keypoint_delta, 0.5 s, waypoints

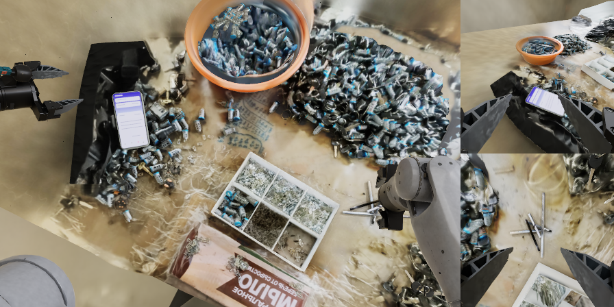R 351 866 152, 2 100 0, -9 0 -100, 78. L -364 756 395, 69 59 43, 53 0 -85, 78. Camera 953, 0 95 30, 100 0 0

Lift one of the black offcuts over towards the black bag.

R549533484494499442505500558
